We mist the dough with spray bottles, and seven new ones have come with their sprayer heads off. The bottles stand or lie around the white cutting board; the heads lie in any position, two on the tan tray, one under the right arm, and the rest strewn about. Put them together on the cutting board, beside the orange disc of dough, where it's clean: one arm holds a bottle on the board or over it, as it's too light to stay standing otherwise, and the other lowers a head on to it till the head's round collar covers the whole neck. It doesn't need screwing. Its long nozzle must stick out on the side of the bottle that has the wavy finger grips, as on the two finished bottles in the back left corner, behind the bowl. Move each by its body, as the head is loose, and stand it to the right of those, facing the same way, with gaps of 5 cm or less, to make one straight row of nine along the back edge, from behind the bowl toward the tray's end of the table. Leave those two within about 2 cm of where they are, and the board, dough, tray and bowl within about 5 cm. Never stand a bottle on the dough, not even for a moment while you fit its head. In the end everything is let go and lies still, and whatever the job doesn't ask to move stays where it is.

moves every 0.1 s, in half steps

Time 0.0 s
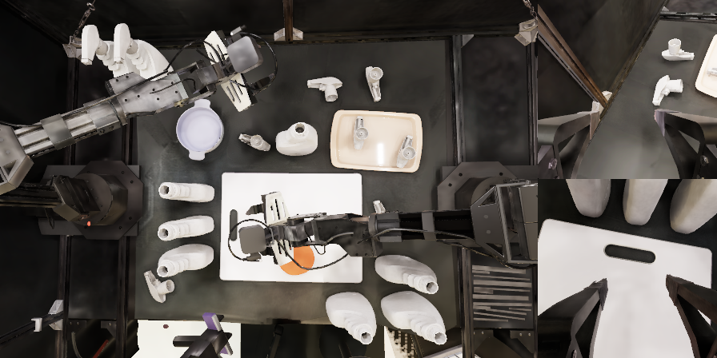C585 R482693235431572496483489598057 L495669323566559546458479588058

R512502484499500494492 L495502489497500508500
R522502466500502490492 L491506479495502514500
R534500456499504487500 L484504461492504524500
R540496452502504487500 L483496448492506531500
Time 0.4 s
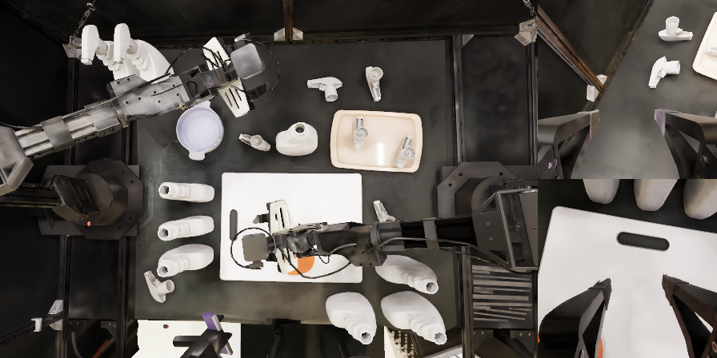C585 R486695229436577497484491598050 L491673318558570543461478589058

R541490463507506487500 L477488439490506535500
R543490472508508489500 L476484434489506536500
R543486482511512491500 L472482433487508538500
R544486490514514491500 L469482433489508539500
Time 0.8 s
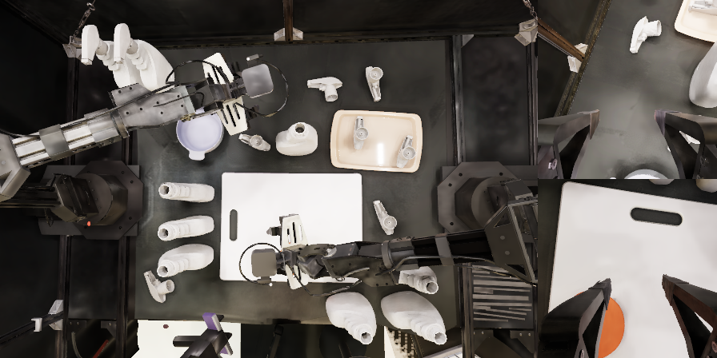C585 R494695224443582505490488599050 L486675307539586534470476592058

R549482501519520494500 L466484431489508539500
R552480513522526496500 L466484431487508538500
R549476531524532500500 L466486431486508539500
R545474540526534504500 L465490433486508539500
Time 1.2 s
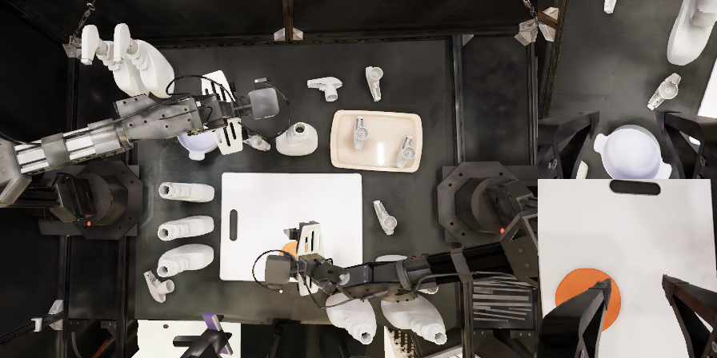C585 R503693226448582524507476597050 L478674295517595526479478595058

R540476551527534507500 L465494433487508542500
R536474556526534512500 L468494432487508542500
R532476558524536515500 L468496432487508542500
R531478559524536515500 L469496433487506542500
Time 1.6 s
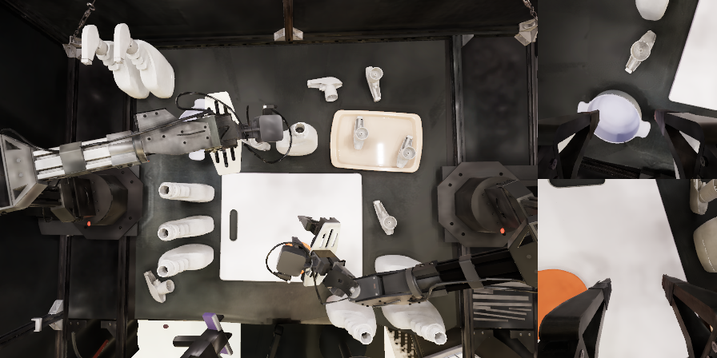C585 R510691236452574547530464588050 L471675283491598517488482598058

R531482562523536516500 L469496433487506542500
R532486565522536518500 L469496433487506542500
R534492566522536518500 L473494436488508541500
R534496566522536518500 L473496438488506541500
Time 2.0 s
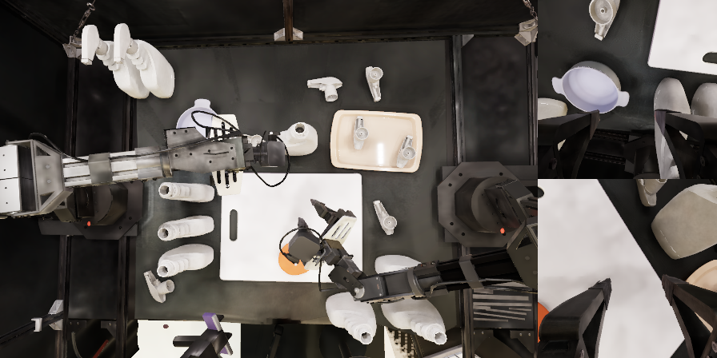C585 R515689246457563565554460574050 L465676271465593510496488599058

R536502566520536517500 L477496446491506536500
R536504566519536518500 L480494453492506531500
R539506565519538518500 L482494457493504527500
R542508568518538520500 L484494461492504524500
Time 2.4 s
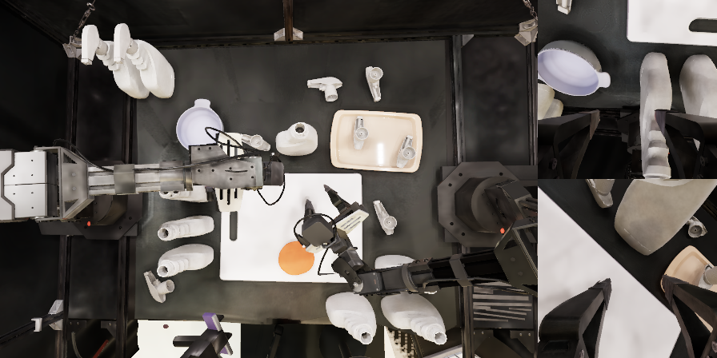C585 R522690255466552578573462557050 L461676263447585507501492600058

R547512568519538521500 L486492465494502523500
R548512567519538521500 L488492469495502521500
R549514562519538521500 L487492471495502521500
R551514562519538521500 L488492472494502518500
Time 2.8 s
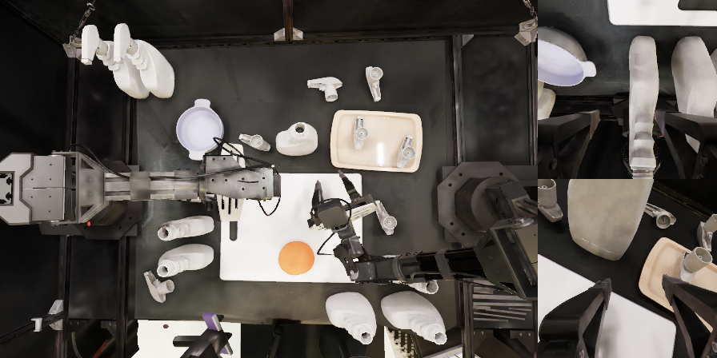C585 R530693265479541589589470535050 L458676258436577505504496600058

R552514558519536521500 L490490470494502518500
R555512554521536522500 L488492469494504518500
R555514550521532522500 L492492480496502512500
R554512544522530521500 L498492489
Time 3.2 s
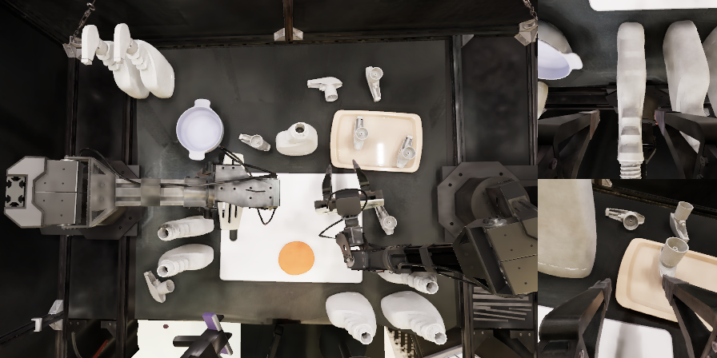C585 R538696273492530595598482513050 L456676254429570504505499600058

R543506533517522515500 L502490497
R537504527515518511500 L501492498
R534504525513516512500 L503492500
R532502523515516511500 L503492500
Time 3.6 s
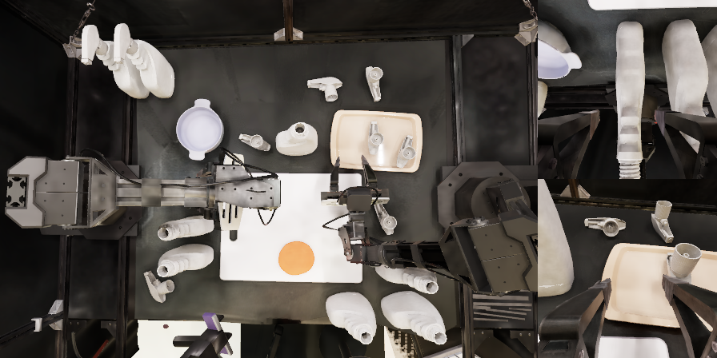C585 R543698276500523597600491502050 L456676254429570504505499600058

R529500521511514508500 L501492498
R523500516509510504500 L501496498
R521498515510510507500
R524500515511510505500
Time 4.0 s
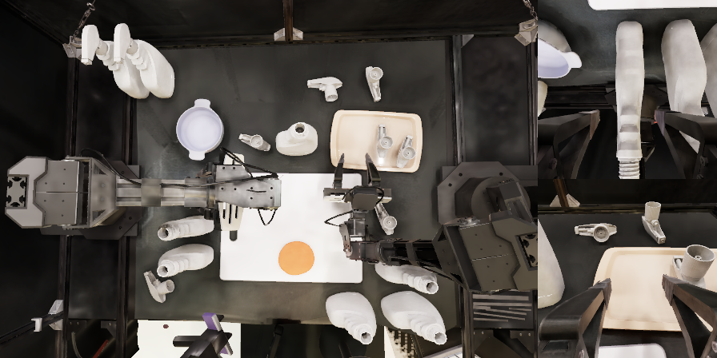C585 R546699278504519598600497497050 L456675254429570504505499600058

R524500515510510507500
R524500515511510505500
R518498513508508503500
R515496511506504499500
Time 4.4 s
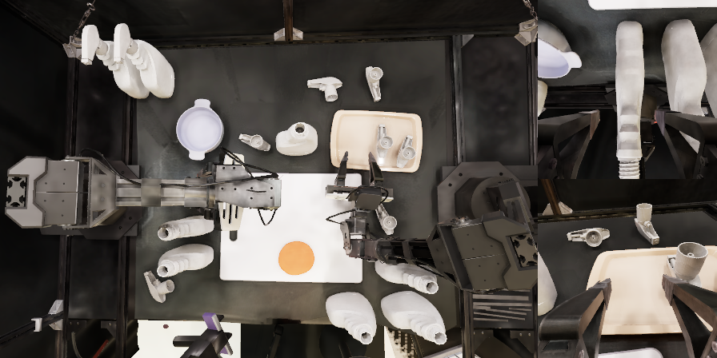C585 R548699279507516598600501493050 L456675254429570504505499600058

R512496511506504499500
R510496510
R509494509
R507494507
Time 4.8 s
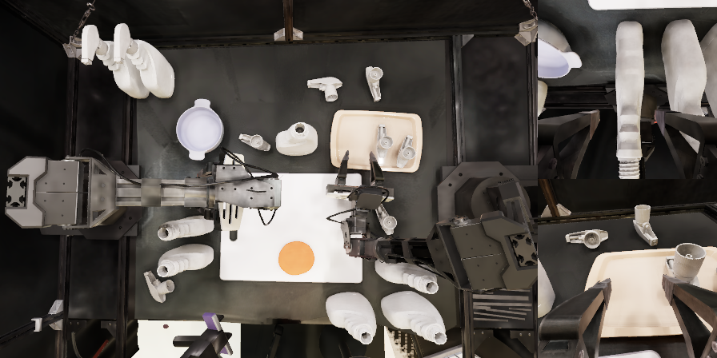C585 R548699279508515599600501492050 L456675254429570504505499600058

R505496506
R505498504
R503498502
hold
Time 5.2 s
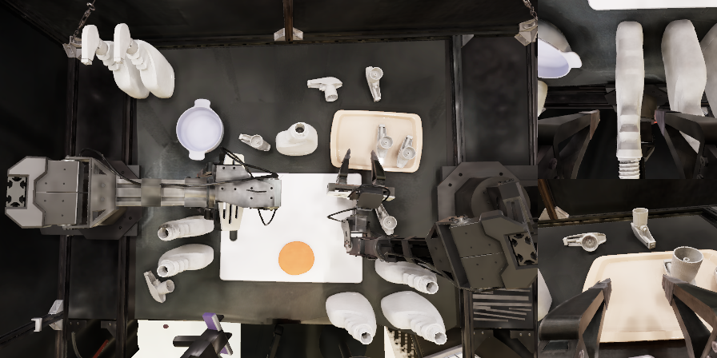C585 R549699280508514599600501491050 L457675254429570504505499600058

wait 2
R499500502497506500500 L503508500
R499498502496512502500 L506518499
R498496499493522503500 L508526499
R498494496492528504500 L510532500500502503500
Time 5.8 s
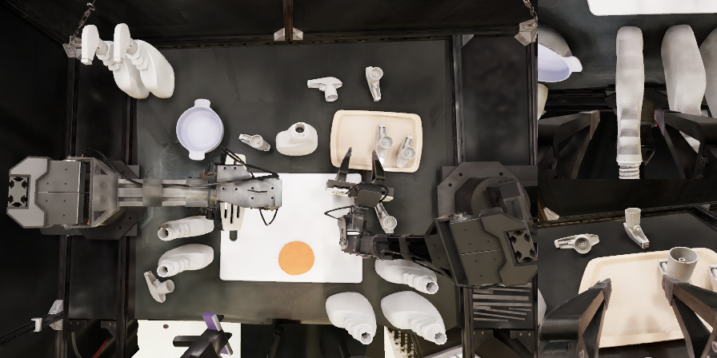C585 R550698280517516597598501483050 L458677254430571504505499600058

R500494493491532506500 L508536499
R504496488490536507500 L508536499
R511496485490538507500 L507526497
R513496482491538506500 L502516497
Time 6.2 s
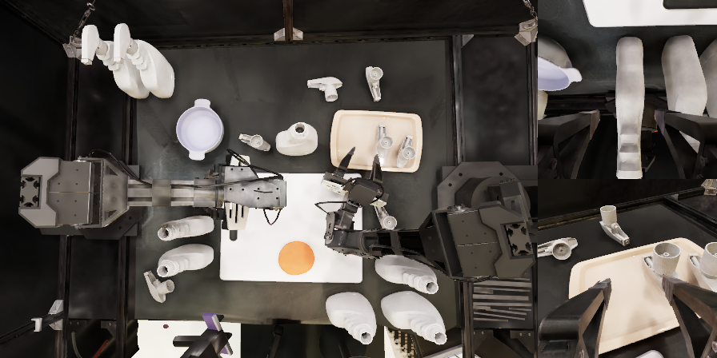C585 R552698279537521590592502462050 L459681254430571504505499600058

R517500483492534504500 L501510498
R513500485493526503500 L500508497
R511502488493522503500 L500510497
R507500490493516503500 L498510499
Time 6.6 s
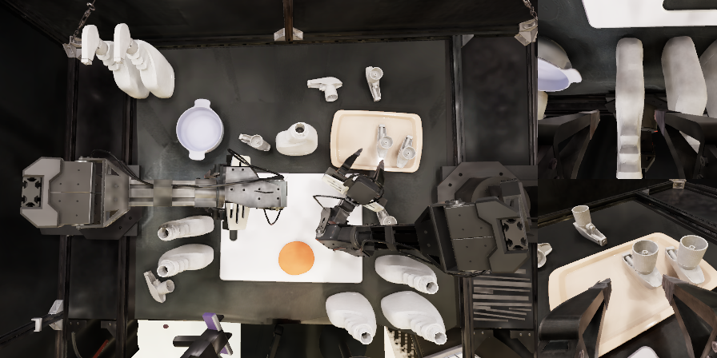C585 R556698277551524583585501447050 L459681254429571504505499600058

R507500493494514501500 L498508499
R507500493494514501500 L498504499
R507500493494514501500
R504500495496510502500
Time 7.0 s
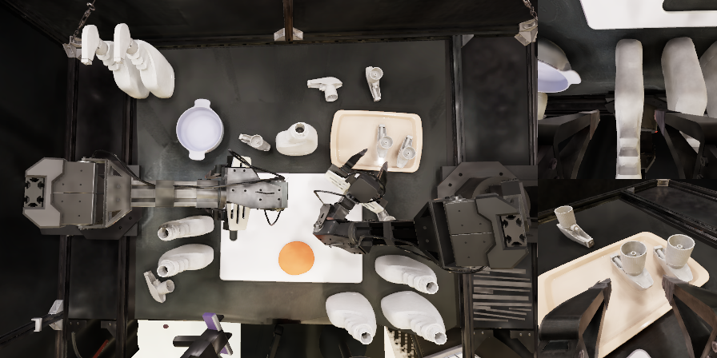C585 R558698276558526578580500440050 L459682254429570504506499600058

R495500496
R492500497
R492500497
R492500497
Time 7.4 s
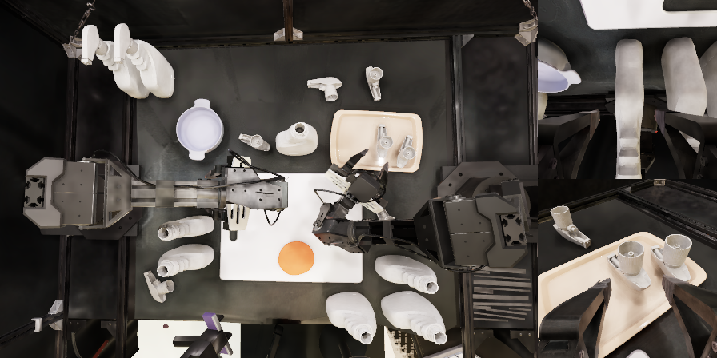C585 R558698276559526577579500439050 L459682254429570504506499600058

R491500499
R494500498
R496500499
hold
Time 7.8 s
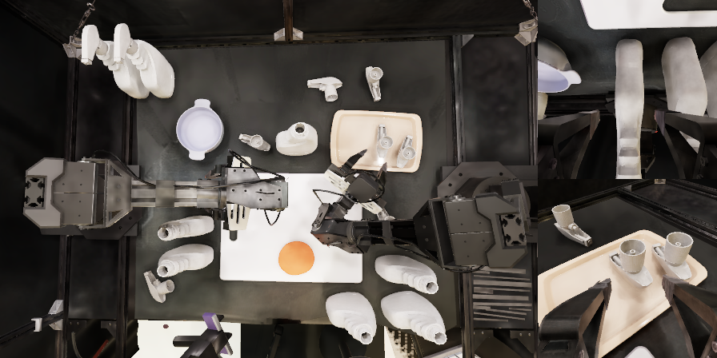C585 R558698275559527576579500439050 L459682254429570504506499600058

hold
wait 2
R509506511501492498500 L484516501
R519512521503484500500 L470528500
R519510518503486500500 L477522501
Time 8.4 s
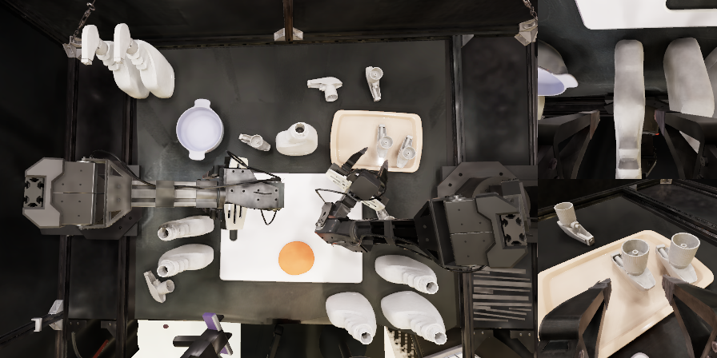C585 R559700278555526579582500443050 L456686254428569505506500600058

R519506521502490501500 L477516501500502497500
R520504524502494501500 L477514501
R520506527 L477516501
R520504524 L480514500
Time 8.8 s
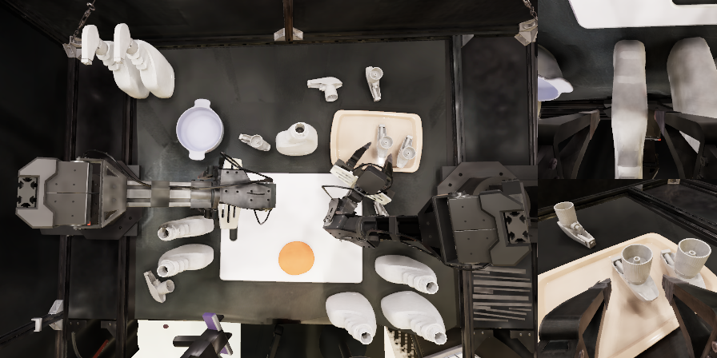C585 R562701281552526581584500446050 L452689254428569505506499600058

R516504519 L486508499
R513502517 L487506501
R511502515 L488506499
R513500517 L490506500
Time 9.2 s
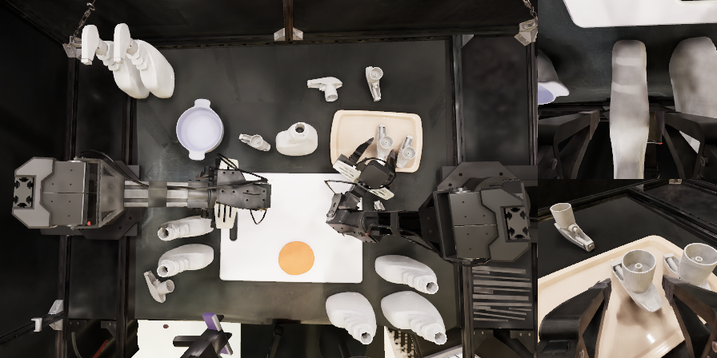C585 R563702284552526581584500446050 L450692254428569505507499600058

R515500516 L488506499
R512500514 L492502501
R509500509 L494498501
R506498505 L497496500
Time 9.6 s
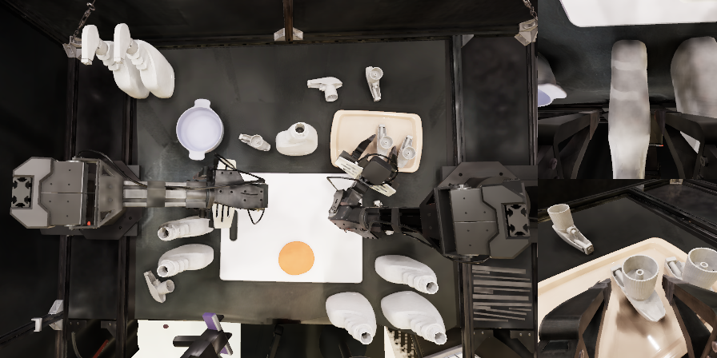C585 R564702286552526581584500446050 L449693254428569505507499600058

R506498502 L500496500500500497495
R506498502 L500494500500500497495
R504498501 L500494500
R504498501
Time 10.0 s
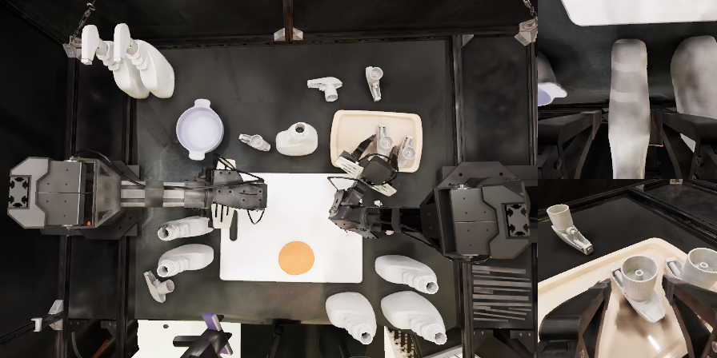C585 R565702286552526581584500446050 L449692254429570505507499600053

R504498501
hold
R500498500500498500492 L500500500500500500460
R500500500500498500492 L500500500500500500460
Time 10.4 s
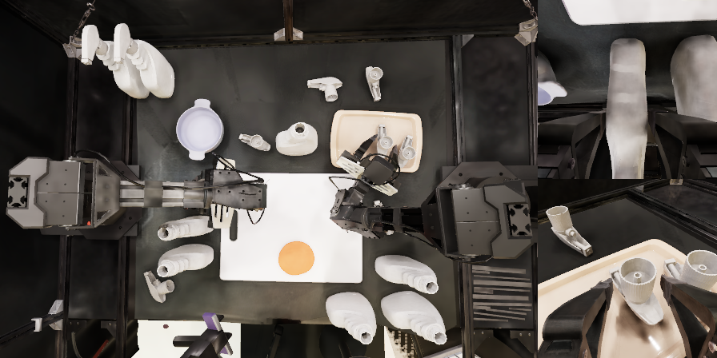C585 R565702286552526581584501446045 L449692254429570505507499600039

R500500500500498500495 L500500500500500500461
L500500500500500500462
L500500500500500500462
L500500500500500500462
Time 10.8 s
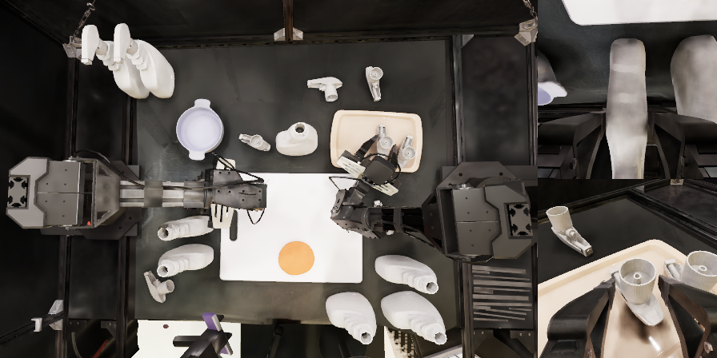C585 R565702286552526581584501446042 L449692254429570505507499600038

R498500499500500500460
R498500499500500500460
R500500500500500500471
R498500499500500500471
R498500499500500500471
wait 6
R500480500
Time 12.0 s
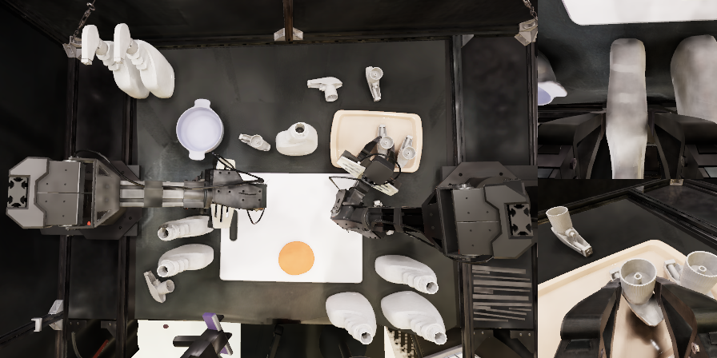C585 R565702286552526581584501446030 L449692254429570505507499600038

R500460500
R498444499495498504490
R497438498491496506490
R497440493489494509490
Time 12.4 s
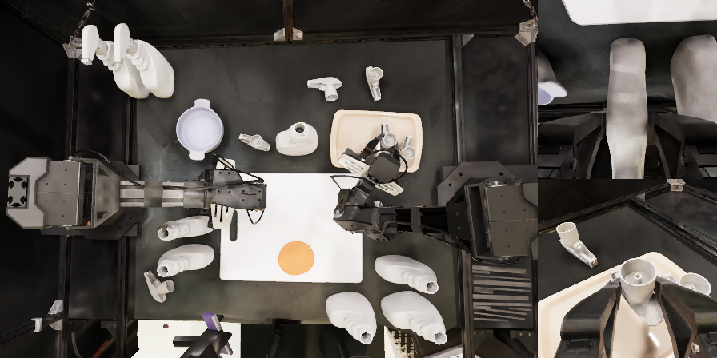C585 R565693286550530581585501447030 L449692254429570505507499600038

R500444493485494511490
R499466494490496507490
R498486499495498504490
hold
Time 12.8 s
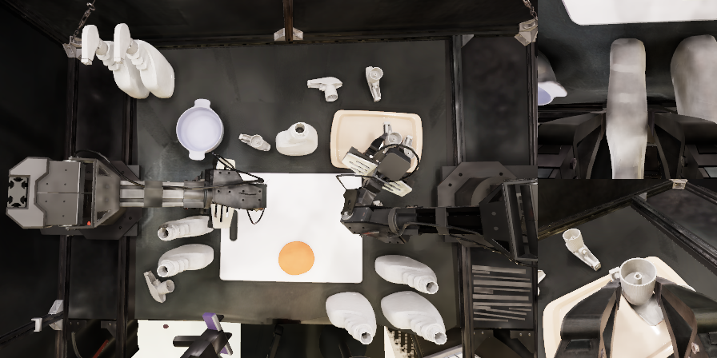C585 R565687285547536580586502449030 L449692254429570505507499600038

hold
hold
hold
hold
R500488497494498505490 L500478500
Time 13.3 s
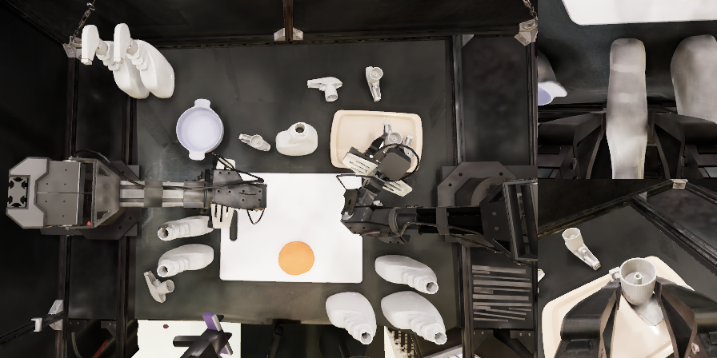C585 R565687285547537580586501449030 L449692254429570505507499600038

R502474494487496508490 L500456500
R504470491483496513490 L506438505505508489490
R504474491482498514490 L519432508509518477490
R505478489481498513490 L526444509511530471490
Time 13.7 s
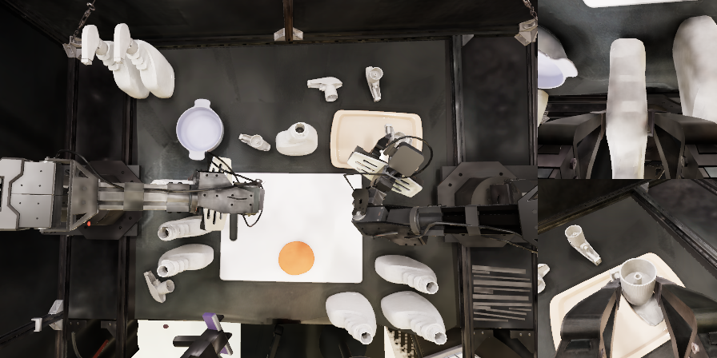C585 R565682284543547578587503451030 L449684255433573510511496599038

R505480489481498513490 L529458508511536471490
R505482486478498514490 L533472509507540473490
R508484486477498515490 L533480509506540477490
R510486480472498519490 L531488508505542484490
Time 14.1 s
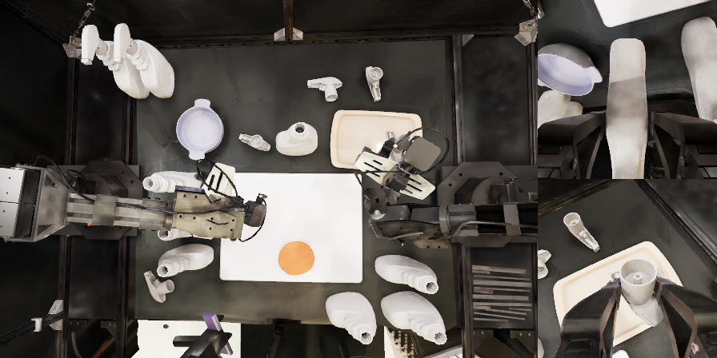C585 R566678280534562570588504453030 L454677256452582530535488593038

R510486475465498521490 L533492506503544485490
R508488469462500522490 L535494503504546488490
R506490465461502523490 L535496503503544490490
R501492461461502523490 L536498501503546492490
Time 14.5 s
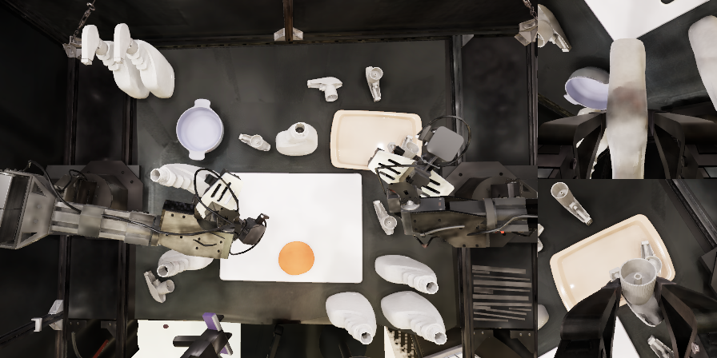C585 R568675274523581554589505454030 L460676257468585542559484579038

R498494459461502523490 L540500499504546495490
R493494455461502523490 L541500498505546496490
R491494451459502522490 L542502496504546498490
R485492449460502521490 L542504496503546500490
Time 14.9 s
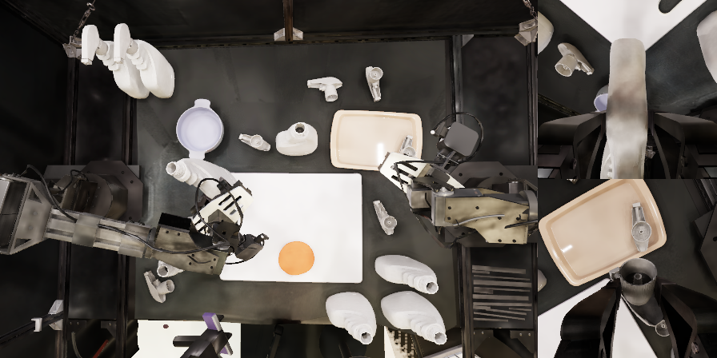C585 R568674265511594533588506453030 L466676256482584551579482559038

R483492448459502519490 L544504494503546500490
R475486445459504522490 L545504493504546501490
R470482446458504524490 L544506490506546502490
R465478445456504523490 L547508487506546502490
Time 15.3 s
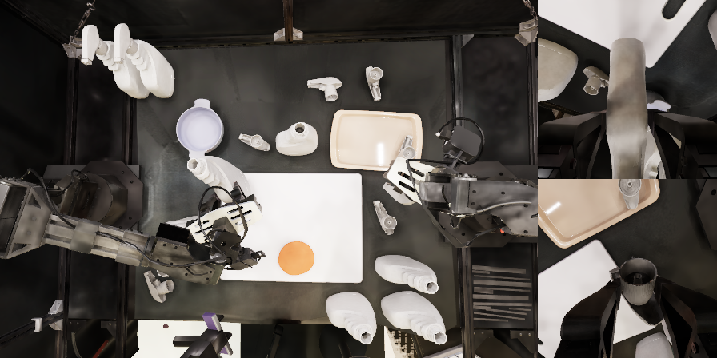C585 R566672255499600508587504451030 L473676255497583555593482533038

R463474446458506521490 L548510488505546504490
R460470446458506521490 L551514488506546505490
R455468446458506521490 L549516486508544506490
R453464449456506520490 L551518485510546507490
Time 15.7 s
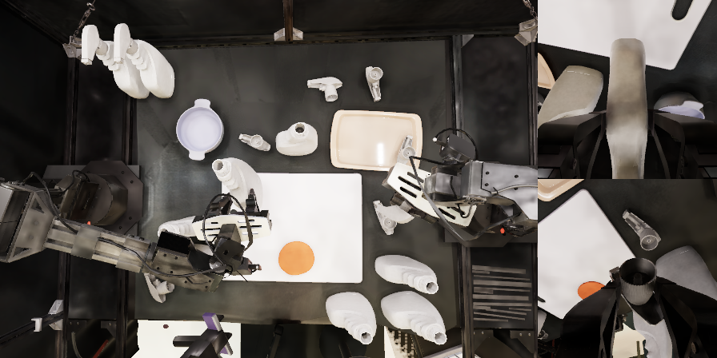C585 R562668246489598486586502449030 L480676253509582557598483509038

R452462450456506520490 L552518483510546507490
R450460456454506519490 L553520482510546507490
R449458458454506519490 L555520483510546507490
R445456463454506519490 L556520481510544507490
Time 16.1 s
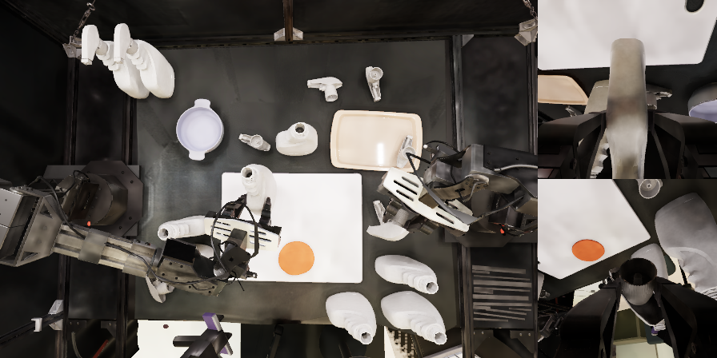C585 R555661237477588458585497448029 L490678250524579556596488476038

R445454467455506517490 L557520482510544507490
R443454473454504516490 L561520480511546505490
R444454479453504518490 L568516478510546503490
R443452486453506518490 L571516480510546503490
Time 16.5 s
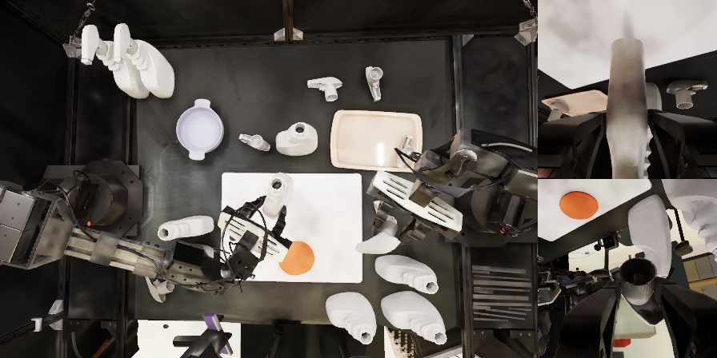C585 R548654231469571437585492449029 L499681247536577553586495449038

R441450492454506519490 L573516481509546501490
R443450501456506520490 L573514484510544500490
R444450506455506522490 L575514492508540499490
R445454515455506522490 L568512498507532497490
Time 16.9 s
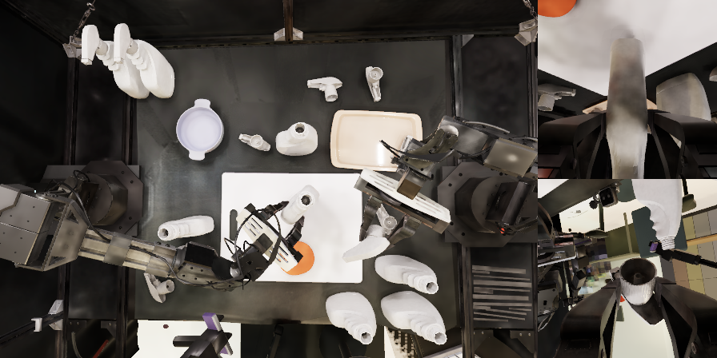C585 R540647230462549422586488451029 L510684244548575546569500428038

R446456520454506523490 L563510501507528497490
R450458528455506524490 L559508503505524496490
R454462533457506526490 L557508507504522495490
R459470539458508527490 L550504509504518495490
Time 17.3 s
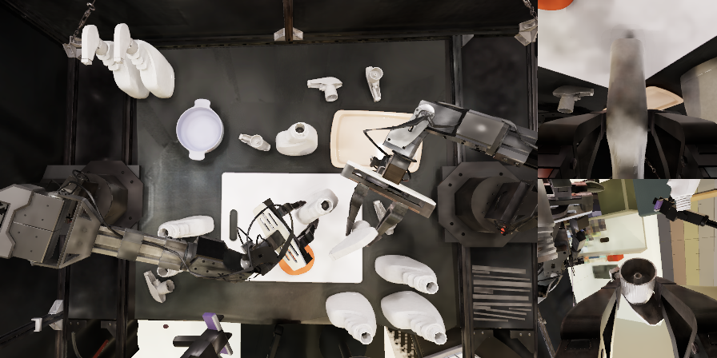C585 R534642232457526414587489453029 L517685243555573540558501418038

R462474542459510529490 L545502510502514494490
R469484547459510529490 L539502511502510494490
R474492550461510531490 L538500513502510494490
R483502547464510529490 L529512511501506496490
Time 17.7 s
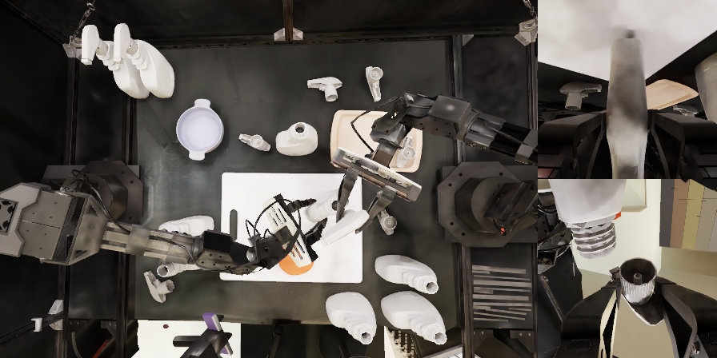C585 R530639238452495412588495452029 L523686244560571536550501414038

R489508542468510527490 L521516508
R491508533476510520490 L513518507
R494510523485508511490 L511514505
R494512518491506509490 L509514509
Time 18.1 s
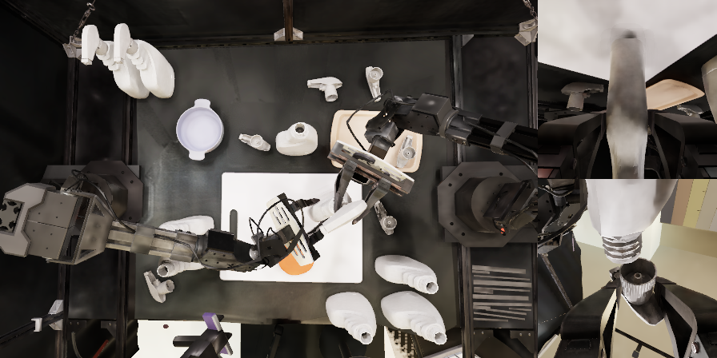C585 R529641242451481415587499450029 L525687244562570535549501413038

R497514515494506505490 L507516507
R497514515494506505490 L504516508
R494514515492506504490 L504518508
R495514514492504504490 L504518508
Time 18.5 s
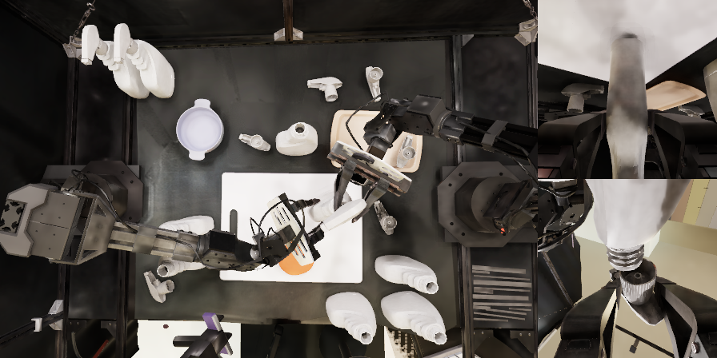C585 R529644242451477416587500450029 L525688244562570535549500413038

R495508514495504504490 L504516508
R496504512 L501514508
R495500514 L501512508
R495498511 L501512508
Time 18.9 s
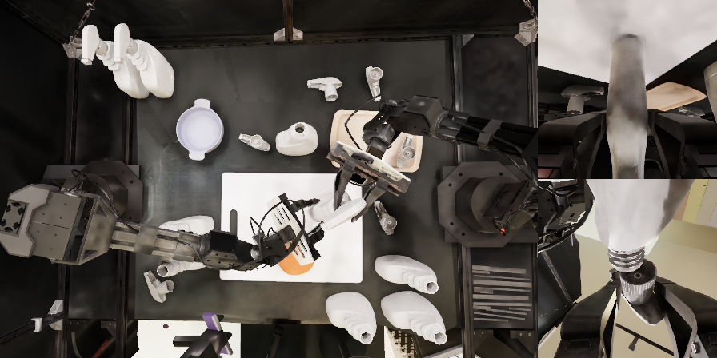C585 R530645242452476416587501450029 L525689244562570535549500413038

R495500511 L503510510
R493500513 L503510510
R496500509 L503508507
R497498508 L502504504
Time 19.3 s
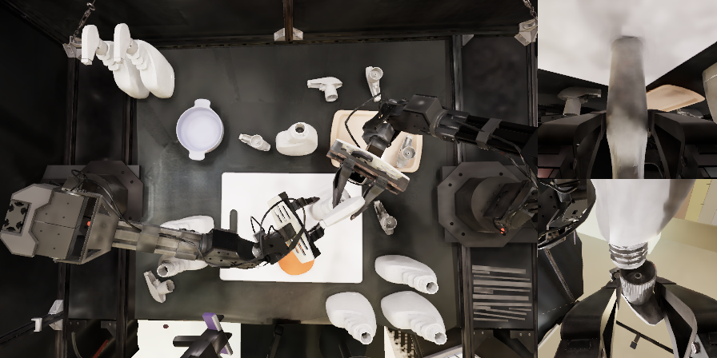C585 R529645243450475417586500449029 L525690245562570536550501413038

R498498503
hold
hold
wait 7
R499504504498498499490
